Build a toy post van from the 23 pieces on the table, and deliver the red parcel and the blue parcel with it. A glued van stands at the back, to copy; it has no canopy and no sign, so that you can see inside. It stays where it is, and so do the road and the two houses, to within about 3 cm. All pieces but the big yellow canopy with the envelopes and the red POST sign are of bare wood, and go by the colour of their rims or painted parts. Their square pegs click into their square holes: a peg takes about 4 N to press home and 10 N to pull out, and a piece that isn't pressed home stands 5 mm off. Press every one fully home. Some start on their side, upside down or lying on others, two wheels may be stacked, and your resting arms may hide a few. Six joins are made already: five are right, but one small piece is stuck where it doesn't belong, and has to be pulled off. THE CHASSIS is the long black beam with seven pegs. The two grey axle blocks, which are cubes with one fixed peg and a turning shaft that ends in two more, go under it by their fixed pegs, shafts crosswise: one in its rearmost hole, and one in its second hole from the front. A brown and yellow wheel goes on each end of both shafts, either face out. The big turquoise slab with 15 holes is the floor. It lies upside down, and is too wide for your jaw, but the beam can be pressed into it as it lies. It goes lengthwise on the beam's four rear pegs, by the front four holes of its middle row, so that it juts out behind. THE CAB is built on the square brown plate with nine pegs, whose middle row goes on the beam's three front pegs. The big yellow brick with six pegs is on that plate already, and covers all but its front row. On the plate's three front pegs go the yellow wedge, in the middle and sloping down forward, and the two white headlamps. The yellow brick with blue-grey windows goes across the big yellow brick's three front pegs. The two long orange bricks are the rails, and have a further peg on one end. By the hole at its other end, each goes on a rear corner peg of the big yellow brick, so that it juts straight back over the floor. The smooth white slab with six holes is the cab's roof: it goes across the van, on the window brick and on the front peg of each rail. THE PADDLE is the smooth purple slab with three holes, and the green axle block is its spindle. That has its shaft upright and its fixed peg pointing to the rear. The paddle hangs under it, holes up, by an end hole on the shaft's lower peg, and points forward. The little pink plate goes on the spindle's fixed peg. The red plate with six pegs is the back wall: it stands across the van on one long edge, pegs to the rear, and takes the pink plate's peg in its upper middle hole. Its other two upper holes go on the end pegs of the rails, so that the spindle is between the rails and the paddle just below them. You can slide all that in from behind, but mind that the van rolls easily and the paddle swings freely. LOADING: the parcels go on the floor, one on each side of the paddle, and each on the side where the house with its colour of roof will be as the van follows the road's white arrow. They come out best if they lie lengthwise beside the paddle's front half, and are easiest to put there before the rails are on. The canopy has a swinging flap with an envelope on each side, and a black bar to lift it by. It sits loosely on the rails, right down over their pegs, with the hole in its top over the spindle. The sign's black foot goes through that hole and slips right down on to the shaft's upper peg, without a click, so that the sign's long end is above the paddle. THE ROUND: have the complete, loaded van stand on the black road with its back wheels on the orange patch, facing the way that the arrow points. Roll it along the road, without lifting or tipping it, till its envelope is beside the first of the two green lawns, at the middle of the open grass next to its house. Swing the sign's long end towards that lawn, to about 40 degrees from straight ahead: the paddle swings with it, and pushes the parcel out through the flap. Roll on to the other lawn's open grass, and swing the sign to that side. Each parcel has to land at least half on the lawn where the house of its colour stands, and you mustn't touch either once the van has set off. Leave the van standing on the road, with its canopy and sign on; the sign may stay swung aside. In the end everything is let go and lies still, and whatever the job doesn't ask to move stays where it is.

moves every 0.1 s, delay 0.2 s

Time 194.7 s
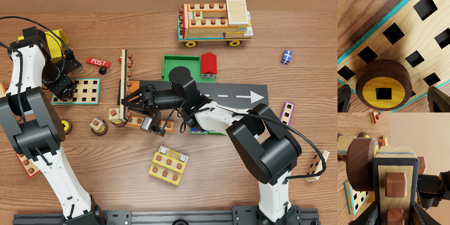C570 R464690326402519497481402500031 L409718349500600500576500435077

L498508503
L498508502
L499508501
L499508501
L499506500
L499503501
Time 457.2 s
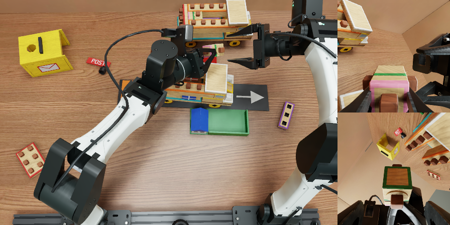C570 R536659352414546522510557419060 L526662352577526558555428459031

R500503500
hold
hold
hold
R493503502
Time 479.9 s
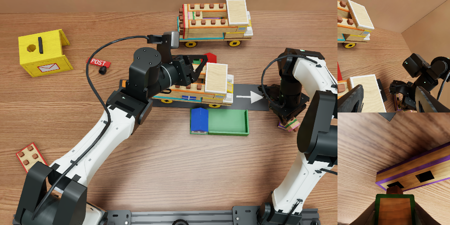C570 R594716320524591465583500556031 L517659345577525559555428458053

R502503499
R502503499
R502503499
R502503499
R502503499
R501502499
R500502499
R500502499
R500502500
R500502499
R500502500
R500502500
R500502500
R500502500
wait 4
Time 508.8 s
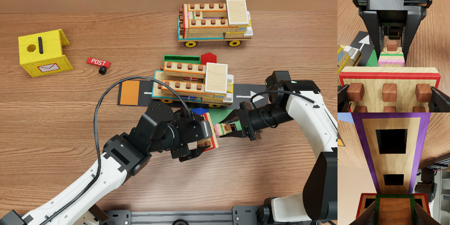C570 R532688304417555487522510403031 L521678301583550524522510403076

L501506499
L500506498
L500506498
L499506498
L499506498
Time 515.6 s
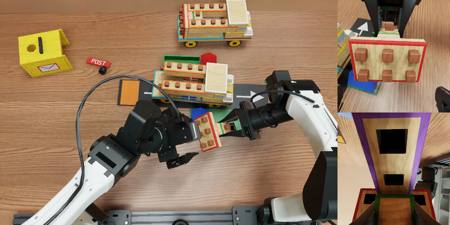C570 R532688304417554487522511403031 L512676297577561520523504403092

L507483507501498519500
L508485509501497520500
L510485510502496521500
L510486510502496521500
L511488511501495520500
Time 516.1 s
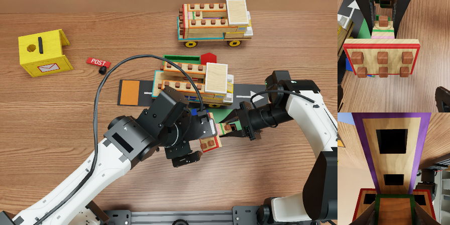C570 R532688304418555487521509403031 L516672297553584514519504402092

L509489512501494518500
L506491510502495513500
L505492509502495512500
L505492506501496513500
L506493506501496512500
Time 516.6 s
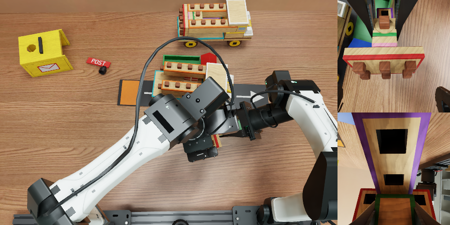C570 R532688304418555487521510403031 L519671298532594512520506402092

L506496506500496514500
L504497506500495517500
L504497507501496512500
L503497507503497505500
L499494504503497501500
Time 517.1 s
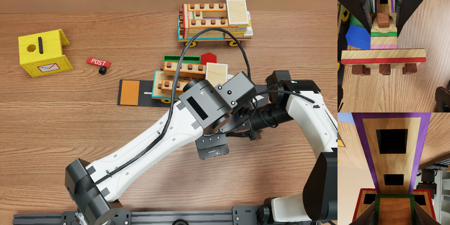C570 R532688304418555487521510403031 L523672299511599509520506402092

L498492502503498500500
L498492501502498500500
L498493501
L499495501
L499497500
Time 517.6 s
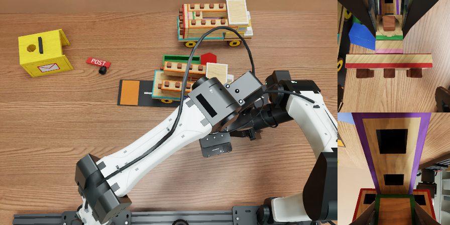C570 R532688304418555487521510403031 L523671300509599511522508403092

L499498499
L500498499
L500498499
hold
hold
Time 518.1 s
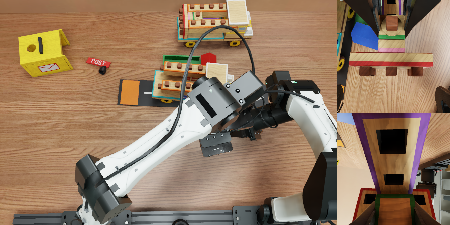C570 R532688304418555487521510403031 L522671300509599511523509403092

hold
L498503499
L495506498500500498500
L494510497
L495511498
L496510499
L497511500
L497511500
L497510500
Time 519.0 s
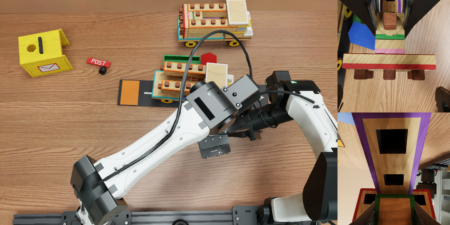C570 R532688304418555487521510403031 L522675300509599511523509403092

L496507500
L496506500
L498507501
L498507501
L498508501
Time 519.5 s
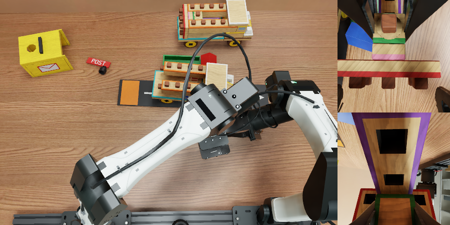C570 R532688304418555487521510403031 L523677300509599511523509403092

L498509501
L497508501
L497507500
L497506500
L497506500
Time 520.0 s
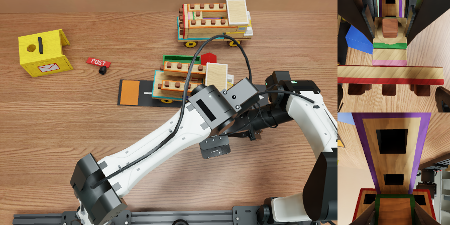C570 R532688304418555487521510403031 L523678301510599512523509403092

L497506500
L497506500
L497504499
L498502499
hold
hold
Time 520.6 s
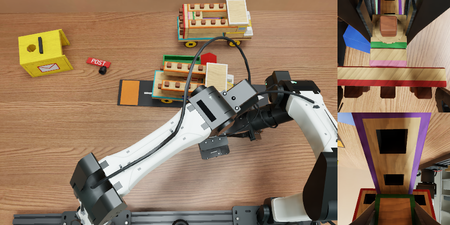C570 R532688304418555487522509403031 L523680301509599511523509403092

hold
hold
hold
hold
hold
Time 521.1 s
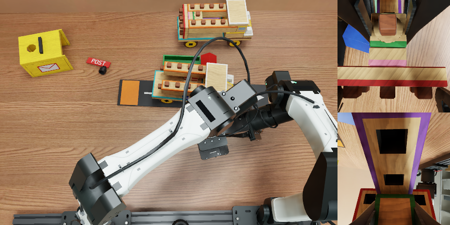C570 R532688304417555487521510403031 L522680301509599511522509403092

hold
L500500500500500500470
L500500500500500500470
L501500500500500500485
L501500499499500501487
L501500499499500500487
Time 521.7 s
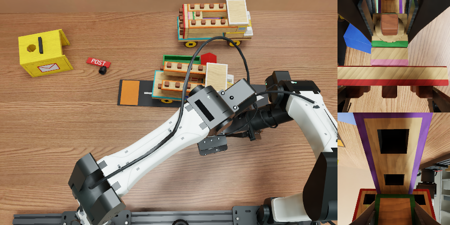C570 R532688304417555487522510403031 L522680301510599511522509403077

L501500499499500500487
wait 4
L502499500
L502499500
L502499500
L502499500
L502500501
L502500501
L502500500
hold
hold
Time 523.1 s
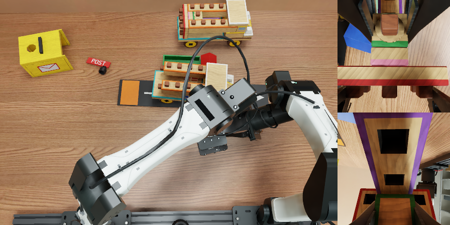C570 R532688304417555488521510403031 L522680301510599511522509403077

R500501500500500500523
R500501500500500500523
R500501500500499500516
L498502502
L497502503502499502490
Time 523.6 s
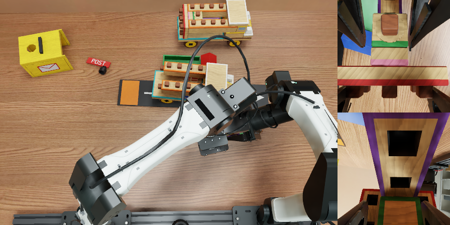C570 R532688304417555488521510403053 L523679300511599509522506403077

L497502503502499502490
R502499502 L497502503502499502490
R504498502 L497502503
R507495503 L498502502
R511494504 L498502501
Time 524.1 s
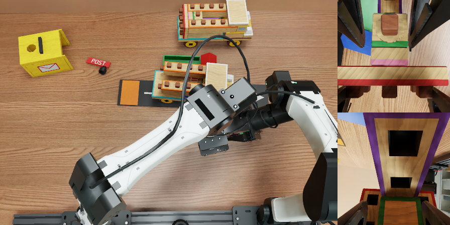C570 R532688304417555487522511403053 L523679300511599510523507403077

R518491506 L484502497501501497490
R523488507 L470502493500503494490
R526488507503499498500 L460498487499505491490
R520493508507495495500 L458488494500506488490
R514497508509491492500 L461488499500508488490
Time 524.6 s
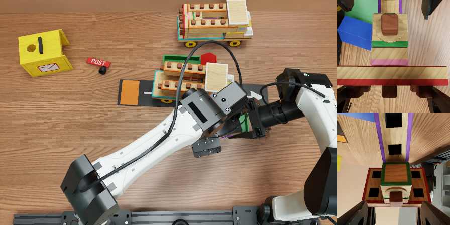C570 R538682305416553488519508402053 L515683300511599510524507403077

R510499507509489489500 L461494502499509489490
R508502504506491491500 L475497499499509492490
R507502504506491491510 L477497500499509492490
R505502504506490490510 L475496504500509491490
R504500506507488489505 L467497508500508490490
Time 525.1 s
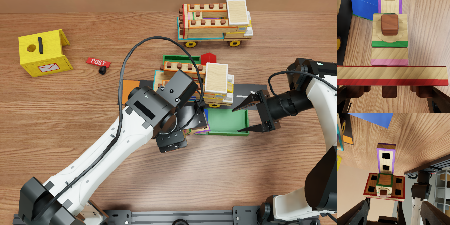C570 R543679309422561488528518406058 L499681303520597510522505403077

R502501503504490491500 L478496504501508491490
R502503505505490490510 L480496504501510491490
R502503506505490489510 L478496507501510490490
R501501508507489488505 L471497511501509490490
R502502505505491491500 L481497505501509492490
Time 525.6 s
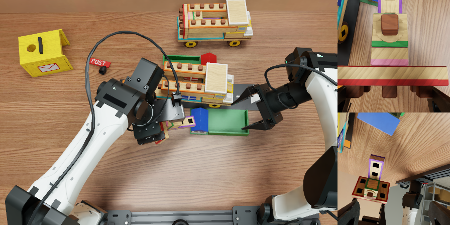C570 R543678312430570487540523411072 L485682310526596509521503402077

R501502506505491491511 L483499504500510492490
R501503508505490490511 L480500508499509491490
R499501511507489488505 L473502514499508490490
R500503507504491490500 L484499511500508491490
R501503508505491490510 L487495515503509490490
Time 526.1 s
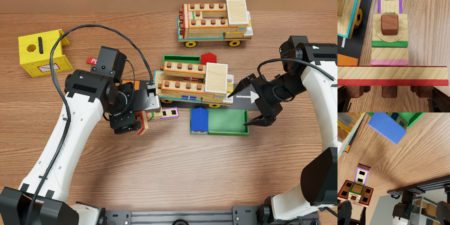C570 R542676316438578488551527419083 L471683316532595507519501402077

R500504510505491489510 L485493520503509489490
R498502512507489488505 L478495525503508489490
R499503508505491490500 L487496518503507490490
R500504509505491490500 L489497519504508490490
R499504511506491489500 L487496524504508489490
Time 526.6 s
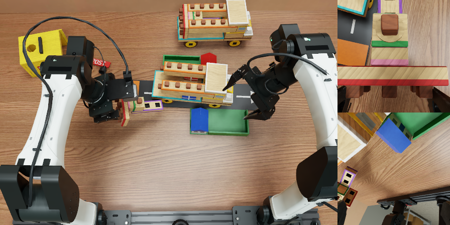C570 R541675320448584489562529427093 L460686324537593505516499401077

R498504514508489487500 L482499530504508488490
R499504510506492490500 L489499521503506489490
R500504511506492489500 L495501523504507488490
R499505514507491488500 L497501529504507487490
R496504517509489487500 L495506537504507486490
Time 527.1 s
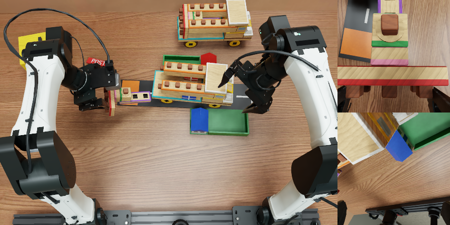C570 R540675323457590491571528435093 L452688332543590502511497401077

R496505518509489487500 L505513535503506485490
R497506519510489486500 L519515532504506485490
R498506519510489486500 L528514530504506484490
R500506513507492489500 L525504522505505487490
R500506516509490487500 L520496514505504489490
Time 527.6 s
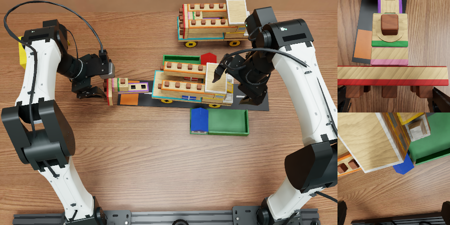C570 R537675329469595497582525448093 L450697345553585498506494400077

R498507520511488485500 L515490508505502492490
R495509524514485482500 L513489507505502493490
R496511523514485481500 L512490505504502493490
R500508517510489485500 L512490505504502493490
R503508514509490485500 L512491505504502493490
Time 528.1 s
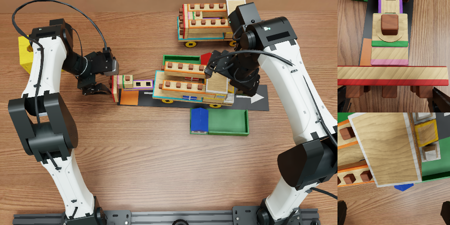C570 R533676335481598507591521465093 L452699347556583499504495400077

R503509515509491486500 L510494503503501494490
R501510514509490486500 L506496502501501496490
R502511508505492488500
R504514505504493488500 L498500500
R504516505504493488500 L498503499
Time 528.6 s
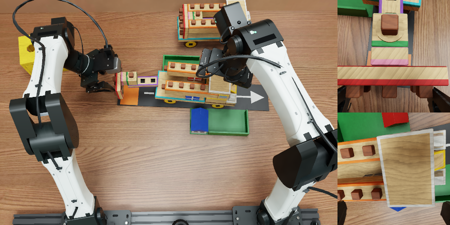C570 R532677341490598519596514478093 L456696349561579501502500400077

R504516505505493487500 L497503498
R504514505505492487500 L497503498
R505511503504494489500 L497503498
R506507501503496491500 L497502499
R505505499502498493500 L498502499
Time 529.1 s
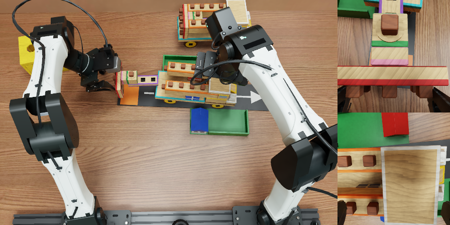C570 R532681343497597524599506487093 L456696349561579501502500400077

R504503498501499494500 L498502499
R503502498501499495500 L498501499
R503502498501499496500
R503502498501499496500
R502500499
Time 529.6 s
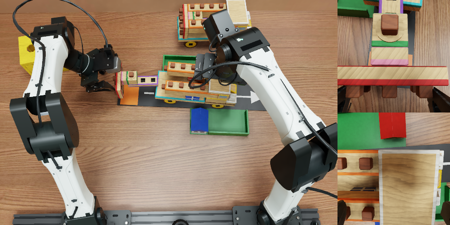C570 R533682343500597525599503488093 L456697349561579500502499400077

R501497500
R501497500
R500497500
R500497500
R500497500
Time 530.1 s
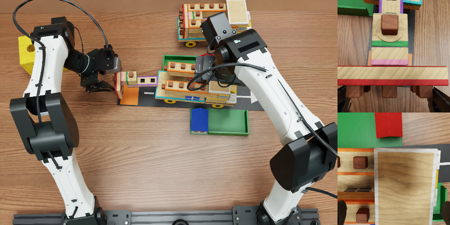C570 R533683343503597525599500489093 L456697349561580500502499400077

R500498500
hold
hold
hold
hold
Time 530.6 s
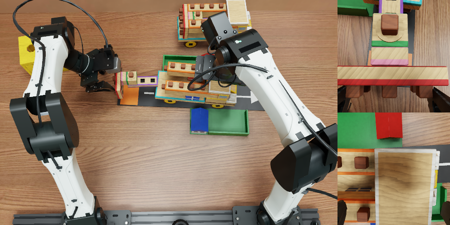C570 R533682343503597526599500489093 L456697349561580500502499400077

R503501500
R506502500499501501500
R508502499
R509501500
R508501500
R506500501
R503500501
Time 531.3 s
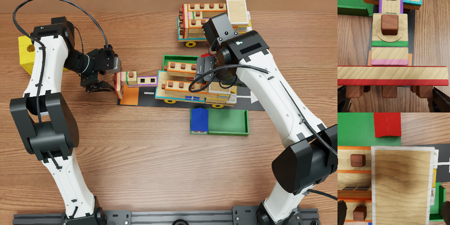C570 R535683343503597526599500489093 L456697349561580500502499400077

R502501501
R502501501
R502501501
R502501501
hold
hold
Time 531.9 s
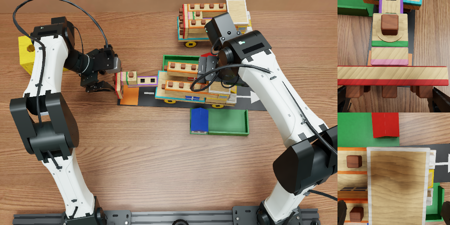C570 R535683343502597525599501488093 L456697349561580500502499400077

hold
hold
R502506501
R504512501501500499500
R505511500
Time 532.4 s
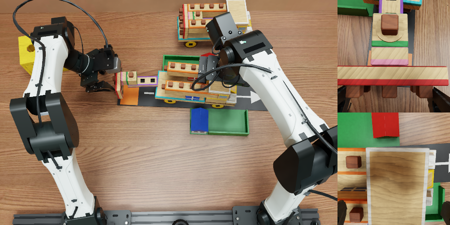C570 R535683343502597526599502488093 L456697349561580500502499400077

R504509499
R502506502
R502507502
R502507502
R502508502
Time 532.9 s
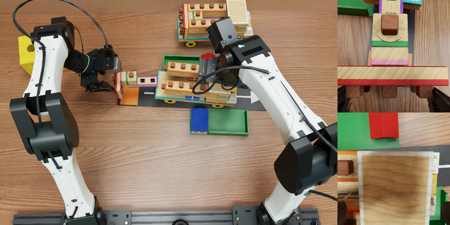C570 R536688344502596526599502489093 L456697349561580500502499400077

R502508503
R501509503
R502508502
R502507501
R502507500
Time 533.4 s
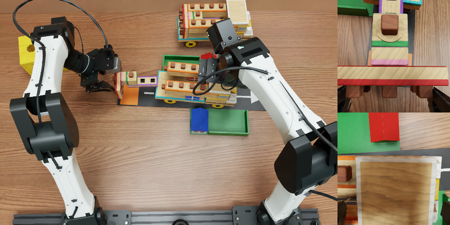C570 R536689345501596528599502489093 L456697349561580500502499400077

R501507500
R501507500
R501507500
R501507500
R501507500
R501506500
R501506501
R501504501
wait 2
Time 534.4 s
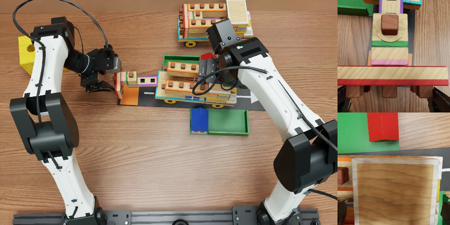C570 R536691345502596526599501488093 L456697349561580500502499400077

hold
hold
R500499500500500500460
R500499500500500500460
R500499500500500500477
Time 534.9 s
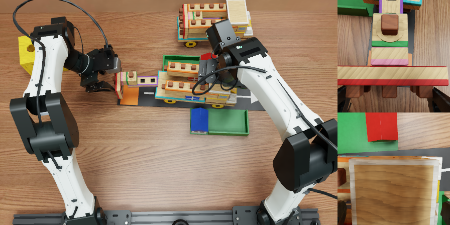C570 R536691345502596526599501488072 L456697349561580500502499400076

R500499500500500500487
R500499500500500500487
R500499500500500500487
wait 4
L515499500501501501490
L529499500500503501490
L529497500
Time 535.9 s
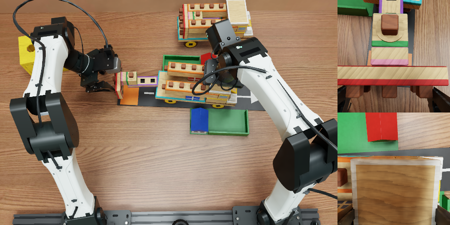C570 R536691345502596526599501488063 L456698348561579499502498400076

L530493505502505501490
L525493508503505501490
L523493512504506501490
L522494514504506501490
L518499512502505500490
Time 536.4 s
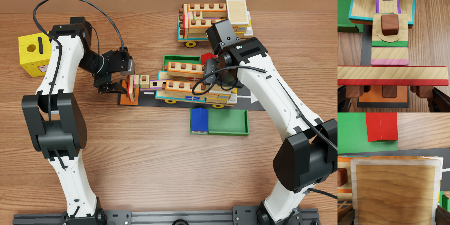C570 R536691345503596526599501488063 L468697348560580495494498400076

L514503509500504500490
L512503508500503500490
L512502508
L512501507
L513501507
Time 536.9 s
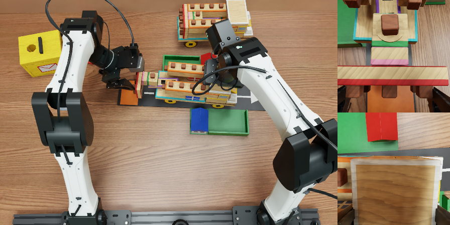C570 R536691345503596526599501488063 L473696349560580492489498401076

L511501507
L510500508
L507500508
L505500508
L505501508
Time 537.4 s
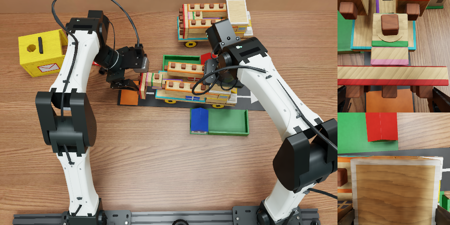C570 R536691345503596526599501488063 L475696349560580490488497401076

L505501508
L504501508
L504500508
L504501507
L502501505
L501501502
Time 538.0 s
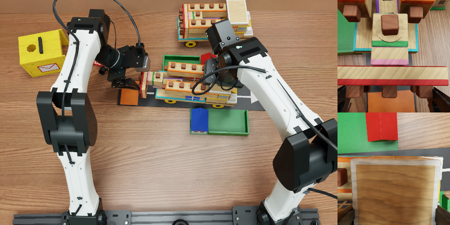C570 R536691345503596526599501488063 L476696350560580491488498401076

hold
hold
hold
L503499504501504500490
L505498507501509499490
L504500505500508499490
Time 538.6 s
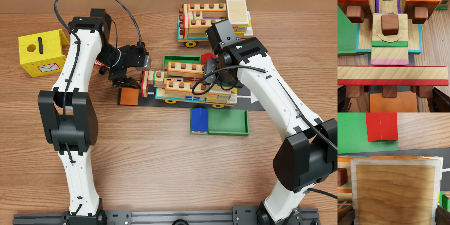C570 R536691345503596526599501488063 L477696352560580492488499401076

L504502501501506499490
L503500498501503500490
L504498497
L505497497
L506497496
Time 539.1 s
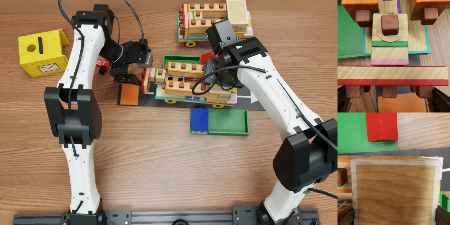C570 R536691345503596526599501488063 L478697353559580489483499401076

L507496496500500500490
L508495493500497500490
L509495492500495500490
L508492488498496499490
R498500501 L507488488
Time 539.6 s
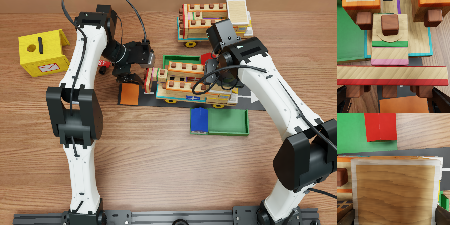C570 R537691345503597526599500488063 L480699354559580491485499401076

L507488490
L507489491
L507489491
L507489491
L506489492
